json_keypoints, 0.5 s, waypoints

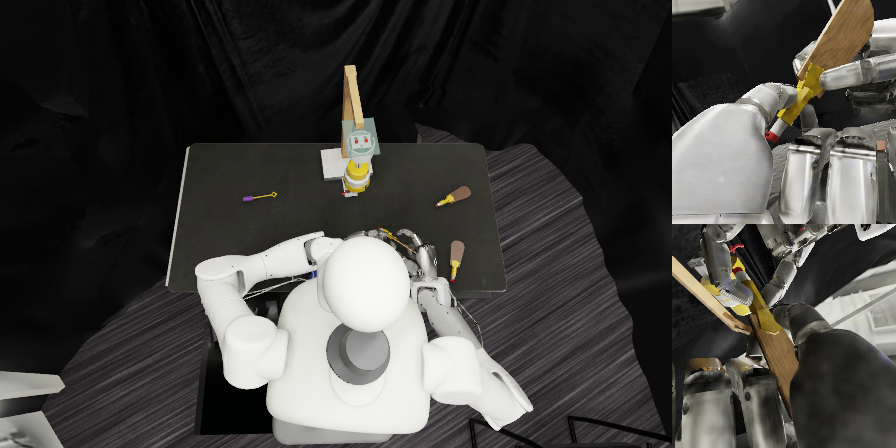R 360 -116 216, 50 87 -1, -80 46 -38, 24, tips -40 -85 199, -38 -115 199, -17 -80 100, 3 -81 93, 21 -87 83. L 376 -95 203, 16 -81 56, -1 -57 -82, 12, tips -31 92 193, -31 113 195, -13 80 100, 8 81 93, 26 87 83. Camera 1 43 1275, 35 2 -94, 9 -100 1
{"right": {"points": [300.2, -219.6, 217.9, 377.7, -125.6, 224.5, 342.4, -105.6, 208.0], "thumb": [-40.3, -84.9, 198.6], "index": [-37.6, -115.5, 199.0], "middle": [-17.1, -79.9, 99.7], "ring": [3.0, -81.3, 93.4], "little": [21.4, -86.8, 82.8]}, "left": {"points": [357.4, 2.0, 135.4, 376.1, -104.5, 189.9, 376.3, -86.3, 216.1], "thumb": [-30.6, 92.5, 193.3], "index": [-31.1, 113.0, 195.2], "middle": [-12.5, 79.8, 100.3], "ring": [7.6, 81.1, 93.4], "little": [25.6, 87.0, 82.5]}}

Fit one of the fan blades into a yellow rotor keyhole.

{"right": {"points": [301.6, -216.0, 219.4, 369.6, -116.6, 221.6, 353.5, -107.5, 214.1], "thumb": [-36.0, -93.6, 194.1], "index": [-34.2, -104.6, 194.6]}, "left": {"points": [357.6, 1.9, 135.6, 376.4, -101.0, 195.1, 376.5, -89.6, 211.5], "thumb": [-30.7, 92.4, 193.4], "ring": [7.5, 81.2, 93.4]}}
